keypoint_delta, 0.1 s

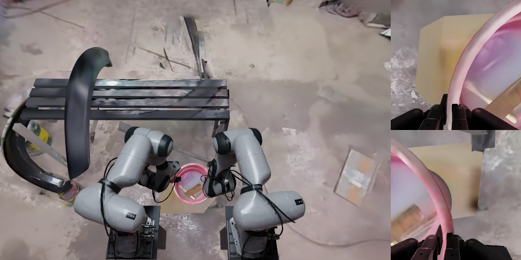R 125 1601 436, -11 99 0, 99 11 -3, 10. L -144 1602 439, 11 99 0, 99 -11 -2, 10. Camera 2039, 0 88 47, 100 0 0

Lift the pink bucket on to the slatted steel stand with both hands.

R502473499510501501490499501 L500472501490502500510500500
